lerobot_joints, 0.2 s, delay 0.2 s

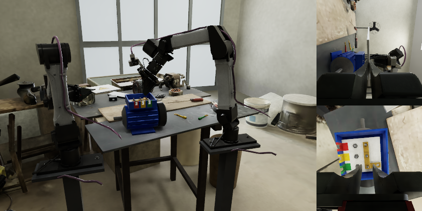R joints 38 99 87 -49 -28 -40, 285 -18 182, 6 63 -77, 100 -9 0, 25. L joints 13 98 30 66 64 -90, 352 221 188, 64 -77 -1, 2 1 100, 4. Camera -779 217 484, 91 -26 -32, -27 -96 0
{"right_j1.pos": 37.7, "right_j2.pos": 98.9, "right_j3.pos": 86.9, "right_j4.pos": -48.6, "right_j5.pos": -27.6, "right_j6.pos": -39.7, "right_grip.pos": 29, "left_j1.pos": 13.0, "left_j2.pos": 97.7, "left_j3.pos": 30.2, "left_j4.pos": 65.9, "left_j5.pos": 63.7, "left_j6.pos": -89.8, "left_grip.pos": 5}

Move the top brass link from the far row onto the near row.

{"right_j1.pos": 37.5, "right_j2.pos": 99.5, "right_j3.pos": 86.3, "right_j4.pos": -46.8, "right_j5.pos": -30.2, "right_j6.pos": -43.9, "right_grip.pos": 29, "left_j1.pos": 13.0, "left_j2.pos": 97.7, "left_j3.pos": 30.2, "left_j4.pos": 65.9, "left_j5.pos": 63.7, "left_j6.pos": -89.8, "left_grip.pos": 0}
